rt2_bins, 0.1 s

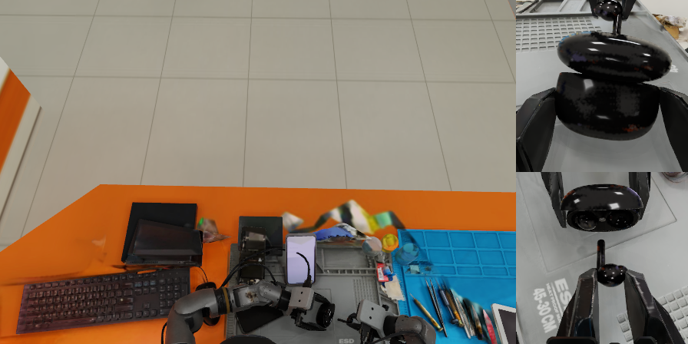R 159 -232 58, 19 63 -75, 93 -35 -6, 16. L 175 -167 29, -24 -92 -31, -97 23 9, 61. Camera 30 -11 1066, 47 2 -88, 3 -100 -1

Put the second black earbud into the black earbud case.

0 129 128 128 128 128 129 255 128 128 128 128 128 128 98
